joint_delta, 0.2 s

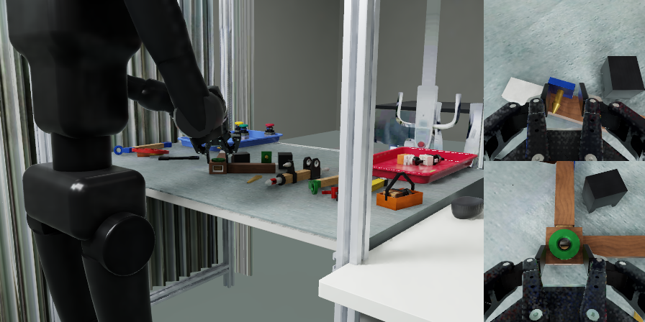R joints -20 -4 42 -87 70 1 59, 399 11 43, 43 38 -82, 67 -75 0, 50. L joints -44 22 -69 -61 -34 3 -19, 531 120 51, 64 -39 -66, -52 -85 0, 37. Camera -503 -952 289, 71 68 -19, 69 -72 -1

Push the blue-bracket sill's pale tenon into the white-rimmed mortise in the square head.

R500500500500500500500459 L490490492519496471504499
